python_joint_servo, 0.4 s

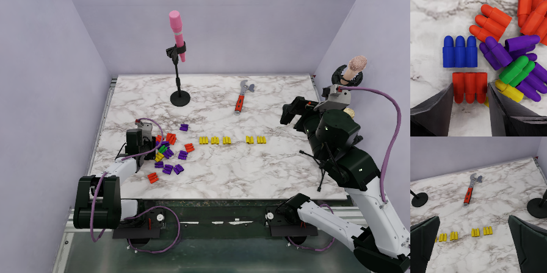R joints 33 45 73 -38 35 17, 242 -251 403, 99 -4 -15, -7 -98 -18, 87. L joints -2 73 25 2 4 3, 293 292 28, 69 -7 -72, -10 -100 0, 40. Camera -174 46 947, 51 -1 -86, -1 -100 0
right.servo_j([0.583, 0.792, 1.267, -0.669, 0.612, 0.303])
right.gripper.move(0.087)
left.servo_j([-0.027, 1.283, 0.428, 0.042, 0.061, 0.045])
left.gripper.move(0.040)

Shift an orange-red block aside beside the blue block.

left.servo_j([-0.024, 1.168, 0.536, -0.163, 0.066, 0.047])
left.gripper.move(0.025)
